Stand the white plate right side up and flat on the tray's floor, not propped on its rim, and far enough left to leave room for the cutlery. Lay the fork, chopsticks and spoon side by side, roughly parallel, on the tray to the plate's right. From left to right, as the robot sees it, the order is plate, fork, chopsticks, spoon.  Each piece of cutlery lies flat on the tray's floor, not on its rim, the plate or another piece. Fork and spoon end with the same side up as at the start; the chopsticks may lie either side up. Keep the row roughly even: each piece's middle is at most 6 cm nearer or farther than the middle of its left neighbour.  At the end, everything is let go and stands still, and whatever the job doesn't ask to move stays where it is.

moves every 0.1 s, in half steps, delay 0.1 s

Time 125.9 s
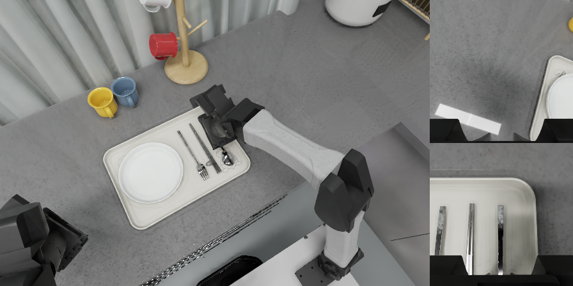C565 R505689339478589540587499550026 L428660267472583549563478574031

R499456502506500506500
R499430502507500507500
R500396496509500508526
R497364498513498513526
R506358468517492515513
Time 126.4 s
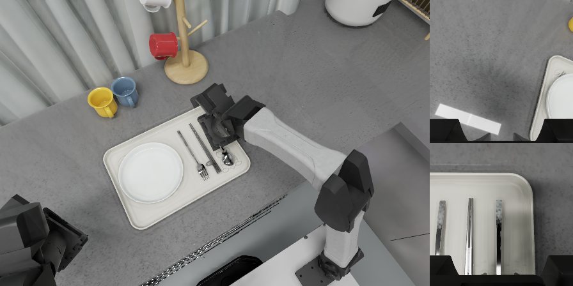C565 R506686338481591538587498550045 L428660267472583549563478574031

R523368437518486516500
R535384414515482514500
R545408406514478509500
R544436419510480504500
R539456430504484500500
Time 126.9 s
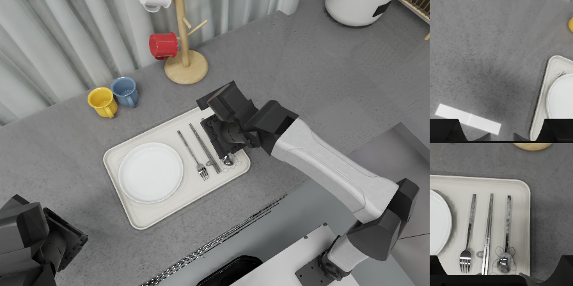C565 R510666325471586543582500557050 L428660267472583549563478574031

R531466451504488500500
R524470465503492502500
R518474478503494502500
R516478486
R514480490
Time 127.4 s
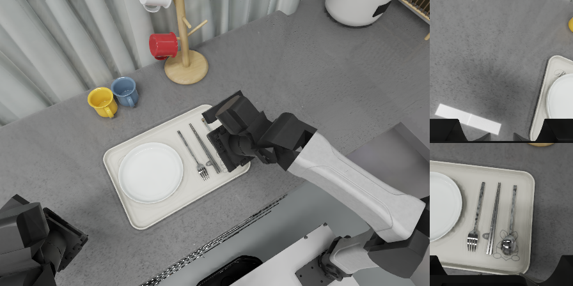C565 R513663317469585542579499561050 L428660267472583549563478574031

R514480490
R511478490
R511480490
R509482494
R506488494
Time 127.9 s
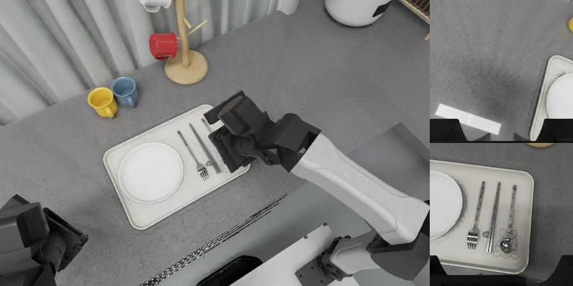C565 R515661317468585543579499561050 L428660267472583549563478574031

R502498497
hold
hold
hold
hold
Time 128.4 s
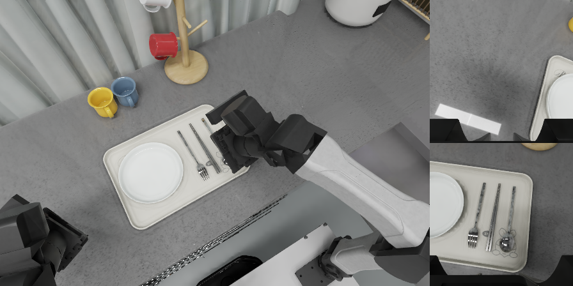C565 R515660316468584543578498562050 L428660267472583549563478574031

hold
hold
hold
hold
hold
